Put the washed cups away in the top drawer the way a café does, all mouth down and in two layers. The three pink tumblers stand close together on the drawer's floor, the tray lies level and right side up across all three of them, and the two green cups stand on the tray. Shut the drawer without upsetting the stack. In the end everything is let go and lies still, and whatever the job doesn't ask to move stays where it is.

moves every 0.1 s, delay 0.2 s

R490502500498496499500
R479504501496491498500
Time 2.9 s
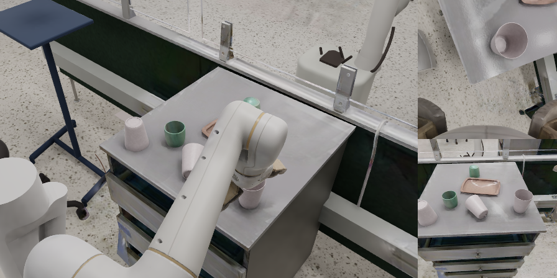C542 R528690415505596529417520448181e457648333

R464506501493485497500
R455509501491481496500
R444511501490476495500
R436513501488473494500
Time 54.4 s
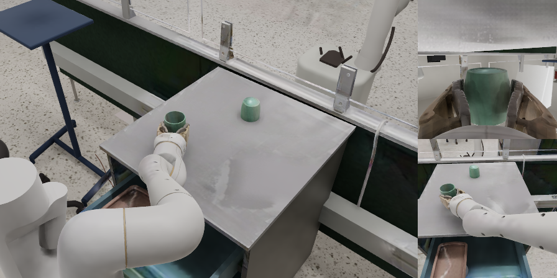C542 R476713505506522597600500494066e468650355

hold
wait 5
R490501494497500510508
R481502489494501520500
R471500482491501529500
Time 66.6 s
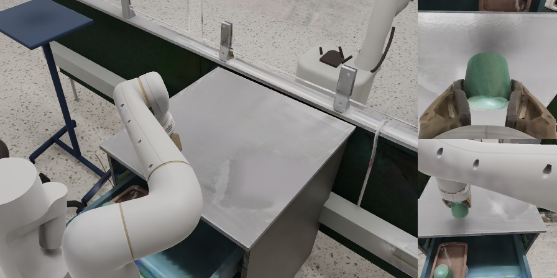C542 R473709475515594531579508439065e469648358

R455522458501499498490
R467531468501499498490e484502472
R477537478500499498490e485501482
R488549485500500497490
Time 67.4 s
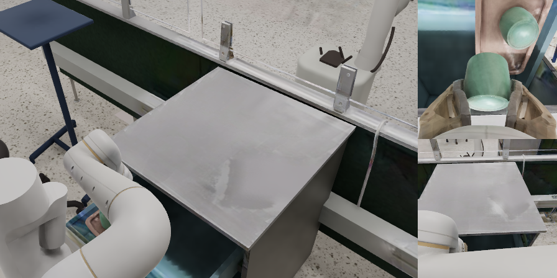C542 R447737450520593532580504440065e461650339

R505526518506494493490
R494520526505495494490
R483518531503496497490
R479521527500497499490
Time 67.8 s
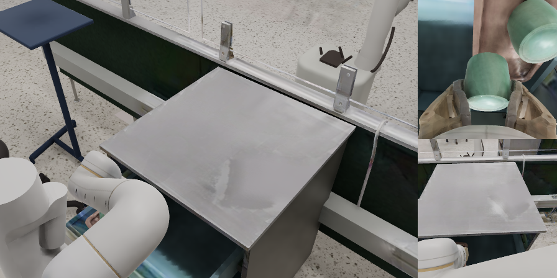C542 R448750456526588540583500445065e461649347

R483523520
R489521511
R494518504
R499510501499499500514
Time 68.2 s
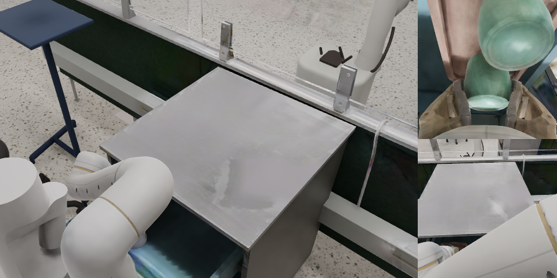C542 R442757466527587542585500447065e464648364

R498504500500499500514
R499501500500500500512
hold
hold
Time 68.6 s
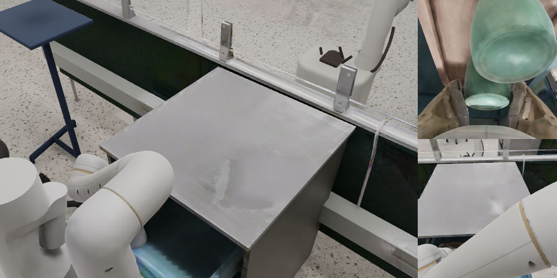C542 R441761467527587542585499447076e464648369

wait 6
R498488498
R497476496
R497465497
R498461496
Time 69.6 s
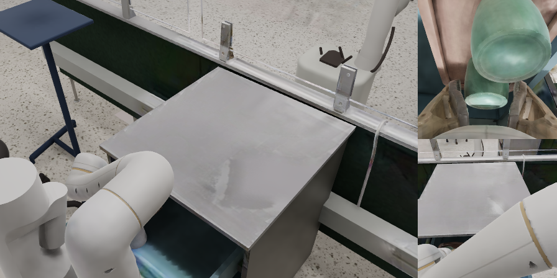C542 R440758466527587541585498448077e464648367

R489468493502506501485
R481476490502510501485
R463488483502513501470
R450496478502517502477
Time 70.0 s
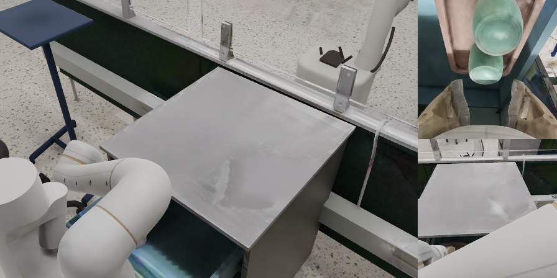C542 R437746463529587540582499443067e463648361

R440505473500516502470
R437511470499515503481
R435516469498511502477
R435519469497508502485
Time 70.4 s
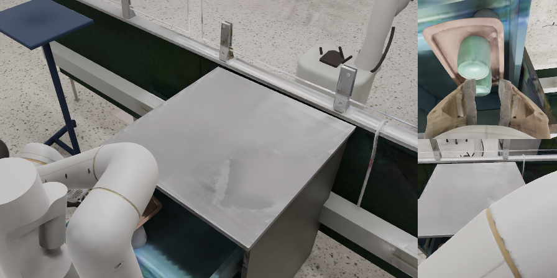C542 R418745453536587534564503423029e460648374

R438523470495505502483
R443526472494504501490
R458530479495502500500
R470532485496500500500
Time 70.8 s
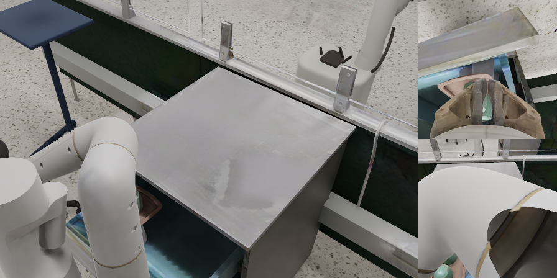C542 R393752441538589526552503415001e452651404

R487534495
R497538500
R503532503
R504524505
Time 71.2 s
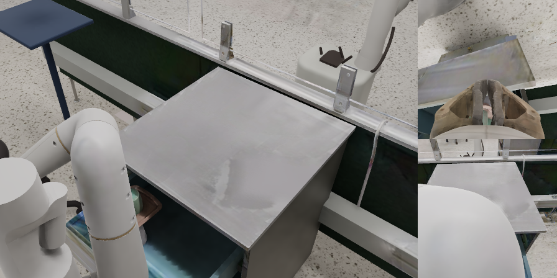C542 R383763436538590522551500414000e440657424

R502512504
R501504501
hold
hold
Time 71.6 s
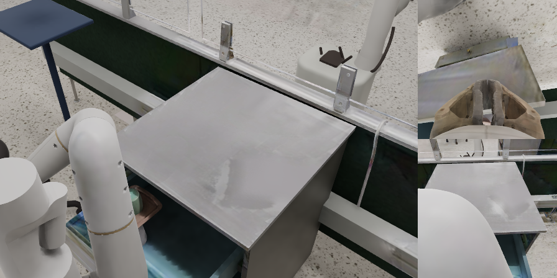C542 R385773437538590522551499414000e437660430

R503501505
R507501510
R512500515
R514500517
R521499525
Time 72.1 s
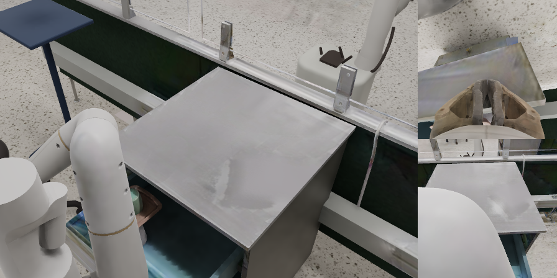C542 R386773439538590521552499414000e439659429

R525499529
R528499533
R530500535
R532499536502503500500
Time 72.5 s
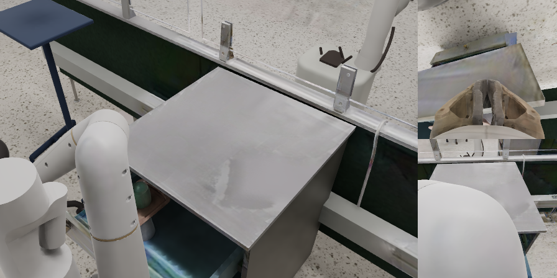C542 R393773448537590521552498415000e445658425

R532499536
R532499536
R533499537
R532499536
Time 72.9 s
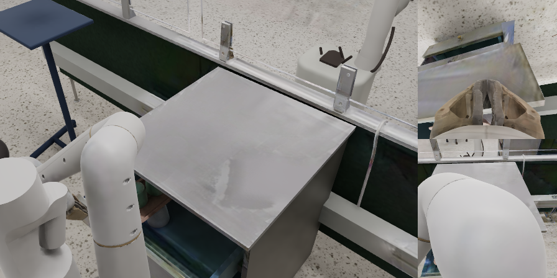C542 R403773460538590522552499414000e452657421

R531499535
R527500530
R525500527
R520500521
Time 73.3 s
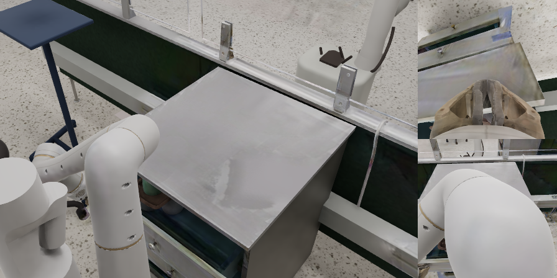C542 R416773476538590522551500414000e457658419

R517500518
R513500514
R511500513
R507500508
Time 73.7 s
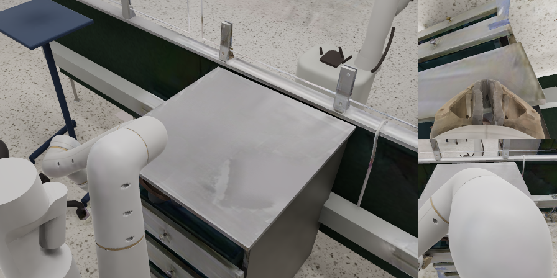C542 R423773484538590522551500414000e459659419

R504500504
R504500504
R504500504
R505500504
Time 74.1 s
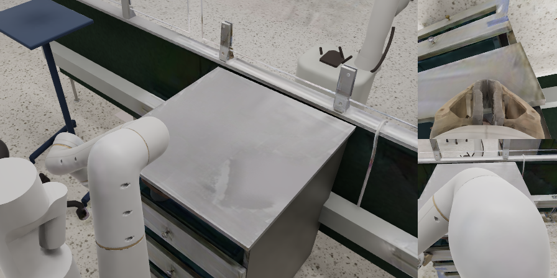C542 R424773485538590522551499414000e460659419

R505500504
R505499503
R505499503
R505499504
R505499503
R505499503
R505499504
R505499504
R499499497
R494498490
R484494480500500500540
R477490474500499500540
R474486471501499500540
R474483469501500499540
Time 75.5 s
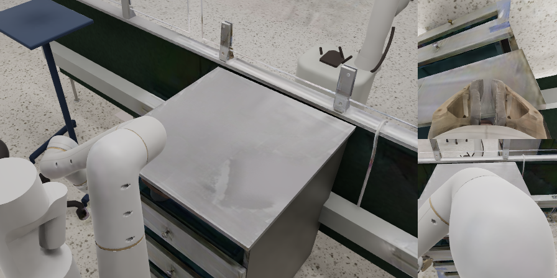C542 R421773481538590521550500413011e459658419

R479484476501500499536
R484487482500499500521
R493492491500499500507
R499496498
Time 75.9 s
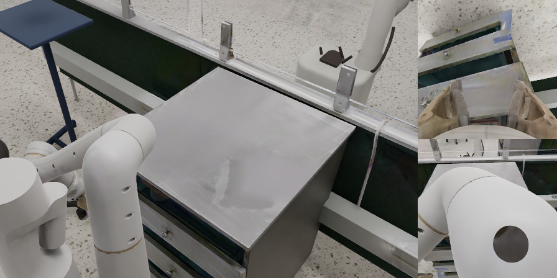C542 R410767469537590521550500413076e456656415

R501498500
hold
hold
hold
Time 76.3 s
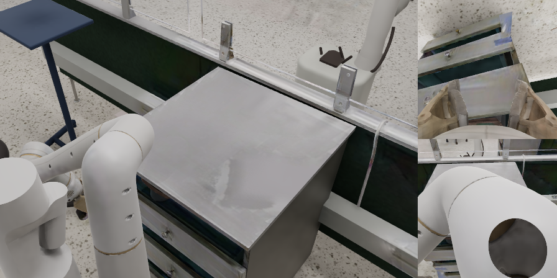C542 R409766467537590522550500414080e456655414

hold
hold
hold
hold
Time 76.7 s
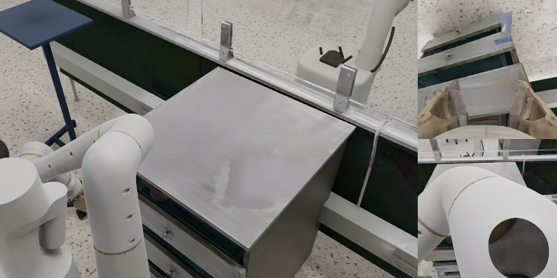C542 R409765467537590522550500414080e456655414

hold
hold
hold
hold
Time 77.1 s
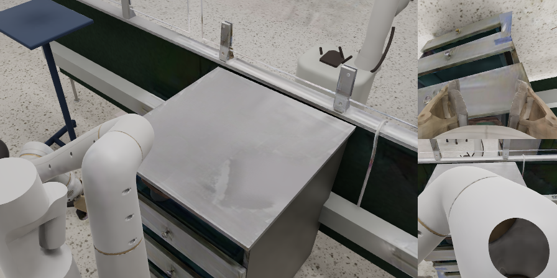C542 R409765467537590522550500414080e456655414

hold
hold
hold
hold
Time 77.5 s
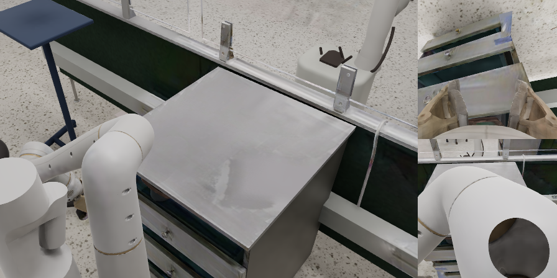C542 R409765467537590522550500414080e456655414

done
